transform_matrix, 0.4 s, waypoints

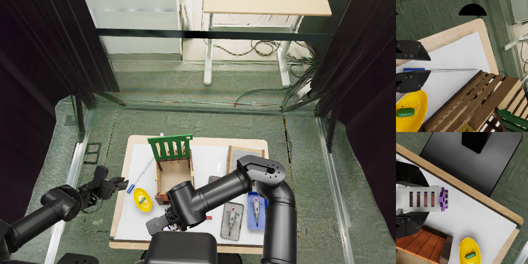R 225 47 185, -5 7 -100, 86 51 0, 45. L 413 334 87, 49 -32 -81, -47 -88 6, 20. Camera 65 -44 1292, 47 2 -88, 4 -100 0
right matrix: -0.512 0.858 -0.046 0.225 0.855 0.514 0.074 0.047 0.087 -0.001 -0.996 0.185; gripper: 0.045
left matrix: 0.734 -0.471 0.488 0.413 -0.355 -0.880 -0.316 0.334 0.579 0.058 -0.814 0.087; gripper: 0.020

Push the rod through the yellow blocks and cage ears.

right matrix: -0.512 0.858 -0.047 0.226 0.855 0.514 0.073 0.047 0.087 -0.002 -0.996 0.185; gripper: 0.000
left matrix: 0.744 -0.470 0.474 0.376 -0.340 -0.878 -0.338 0.342 0.575 0.090 -0.813 0.058; gripper: 0.031
